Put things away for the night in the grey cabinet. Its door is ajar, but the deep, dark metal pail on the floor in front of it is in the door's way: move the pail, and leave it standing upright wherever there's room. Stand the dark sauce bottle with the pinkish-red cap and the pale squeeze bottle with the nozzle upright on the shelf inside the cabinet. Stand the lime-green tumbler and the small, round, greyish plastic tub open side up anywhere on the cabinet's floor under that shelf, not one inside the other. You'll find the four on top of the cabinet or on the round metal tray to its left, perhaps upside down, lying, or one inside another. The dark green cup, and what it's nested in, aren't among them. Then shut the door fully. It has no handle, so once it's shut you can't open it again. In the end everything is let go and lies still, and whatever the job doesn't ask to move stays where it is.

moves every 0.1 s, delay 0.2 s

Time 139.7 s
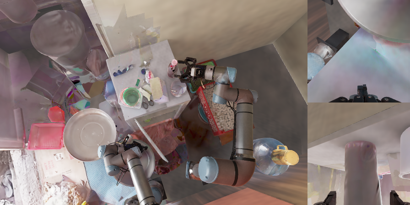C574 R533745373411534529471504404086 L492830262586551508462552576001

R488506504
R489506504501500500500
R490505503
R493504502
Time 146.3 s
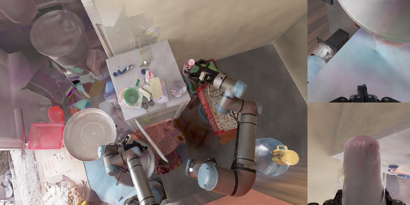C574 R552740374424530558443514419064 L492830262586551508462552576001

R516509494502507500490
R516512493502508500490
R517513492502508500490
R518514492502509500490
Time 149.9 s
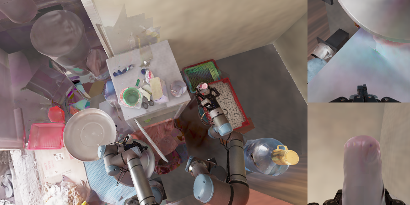C574 R580774357468518593408517465064 L492830262586551508462552576001

R505519484501509500490
R505518484501509500490
R505518484502509500490
R505518484502509500490
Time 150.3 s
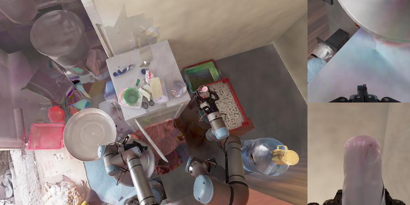C574 R582779354474517595406517471064 L492830262586551508462552576001

R505517485502508500490
R504517484501508500490
R502517483501508500490
R501516482500508500490
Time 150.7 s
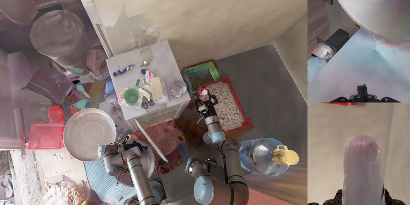C574 R583783350481516597404517479064 L492830262586551508462552576001

R500516481500508500490
R500516480500508500490
R500516480500507499490
R500515480501507499490
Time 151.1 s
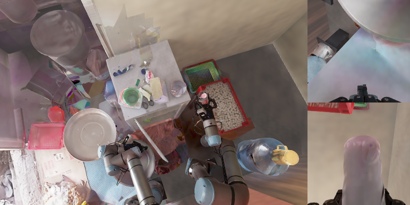C574 R584788346489516598403517486064 L492830262586551508462552576001

R500515480501507499490
R498514480500507499490
R496514480500506500490
R494513480499505500490
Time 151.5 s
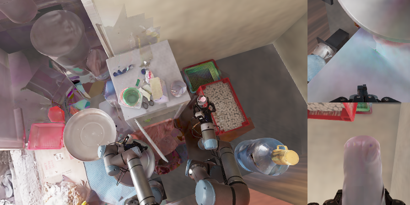C574 R584792341495516599402518492064 L492830262586551508462552576001

R493513480499505500490
R492512480499504500490
R492512480499504500490
R491512479499504499490
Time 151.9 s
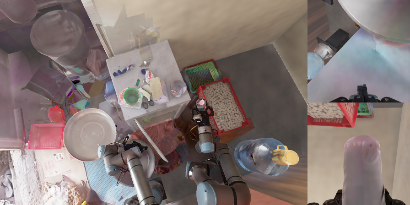C574 R582795337499516599402518496064 L492830262586551508462552576001

R492512480499504499490
R489511481499503499490
R487511482498502500490
R485510483
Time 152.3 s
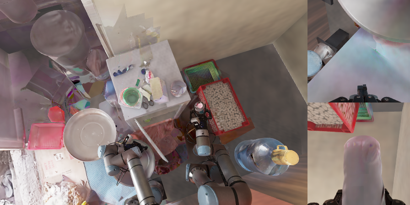C574 R580798332503517598402518499064 L492830262586551508462552576001

R484509483498500500490
R483509484
R483509484498499500490
R482509484
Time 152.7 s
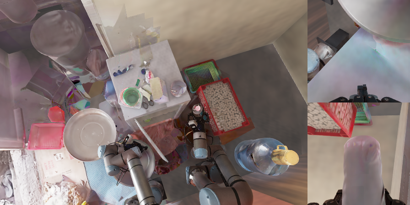C574 R577801328504519598402518500064 L492830262586551508462552576001

R483509484497499500490
R481509485497498500490
R480508487497497500490
R479509488497496500490
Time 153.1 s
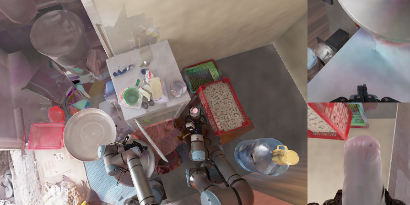C574 R573803325503520598402518499064 L492830262586551508462552576001

R479508489497496500490
R478508489497496501490
R478509489497496501490
R478508490497496501490
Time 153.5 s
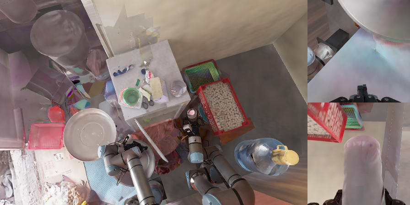C574 R568804322500523597402518496064 L492830262586551508462552576001

R478508490497496500490
R483506493498497500490
R482506494498496500490
R482506495498495501490
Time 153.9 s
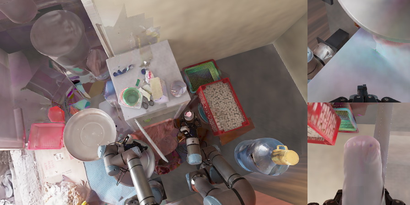C574 R563806319497525597402517492064 L492830262586551508462552576001

R479506495498494501490
R478507495498494501490
R476507495498493501490
R476507495498493501490
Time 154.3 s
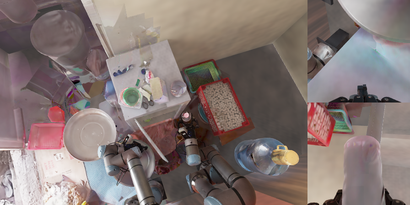C574 R559808318494526596402517489064 L492830262586551508462552576001

R475507495497493501490
R475507495497493501490
R481505496498495501490
R481506498498495501490
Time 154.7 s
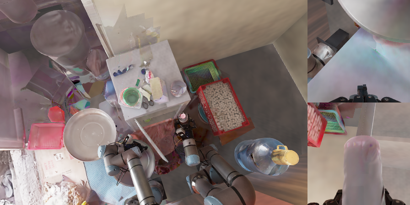C574 R553810317488528595403516483064 L492830262586551508462552576001

R481506499498494501490
R479507500498493501490
R477507500498493502490
R475507500498492502490
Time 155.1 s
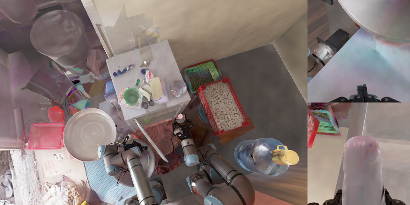C574 R548811316483530594403514478064 L492830262586551508462552576001

R475506500498492502490
R475506500498492502490
R475506501498492502490
R475506502498492502490
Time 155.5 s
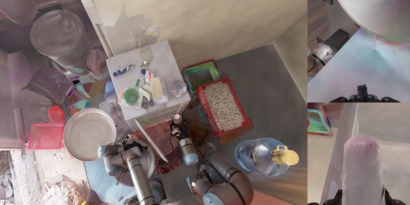C574 R543813316477531592405513472064 L492830262586551508462552576001

R476505504498492502490
R476505505498492502490
R476505506498493502490
R476505507498493502490
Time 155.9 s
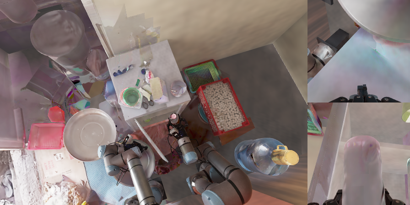C574 R537815316470533590407510465064 L492830262586551508462552576001

R476505508499493502490
R476505508499492502490
R478504507499493502490
R481503510499494502490
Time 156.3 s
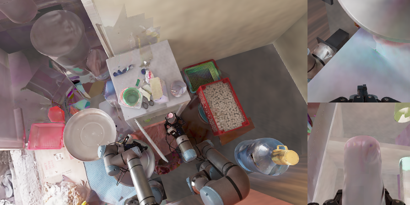C574 R531816318465534587409508460064 L492830262586551508462552576001

R483502513499496501490
R484502516
R485501518
R485502520500498500490
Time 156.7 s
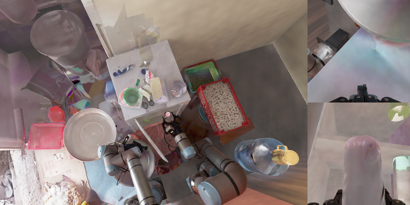C574 R526817320460534585411506455064 L492830262586551508462552576001

R485503520
R485503520500498501490
R486502518
R487501519
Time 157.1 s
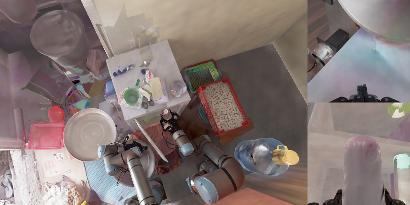C574 R523818324459534584411506454064 L492830262586551508462552576001

R487500520
R488500521
R488500521
R488501521
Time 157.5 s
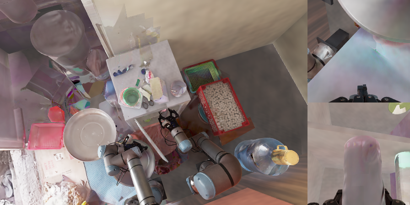C574 R520818329458534584412506453064 L492830262586551508462552576001

R489501520
R489501518
R490501517
R491501515
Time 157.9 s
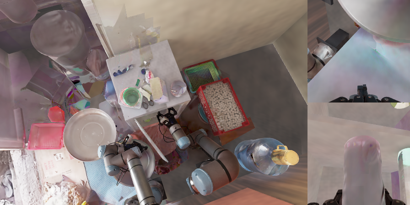C574 R517818334457534584412505453064 L492830262586551508462552576001

R493501512
R494501511
R495502510
R495502510
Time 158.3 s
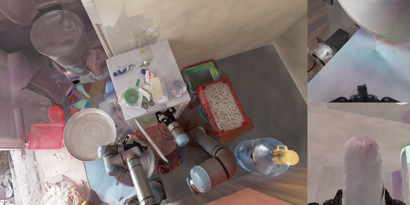C574 R515819338457534584412505453064 L492830262586551508462552576001

R495503509
R495503509
R496503508
R496502507
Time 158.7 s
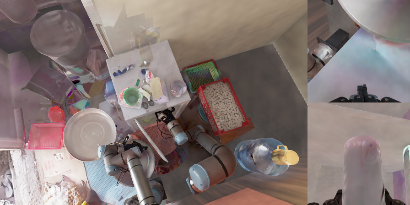C574 R514819340457534584412505453064 L492830262586551508462552576001

R497502506
R497502506
R497502504
R498502503
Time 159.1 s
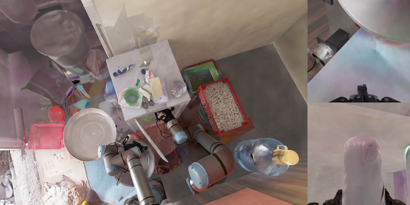C574 R513820342457534584412505453064 L492830262586551508462552576001

R498503502
R499503501
R499503501
R499503500
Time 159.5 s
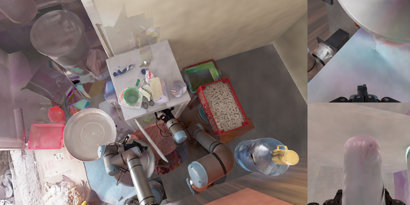C574 R513820343457534584412505453064 L492830262586551508462552576001

R500503500
R500503500
R500503500
R500503500
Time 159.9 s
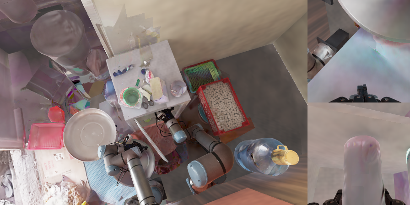C574 R513821343457534584412505453064 L492830262586551508462552576001

R500503500
R500504500
R500503500
R500502500
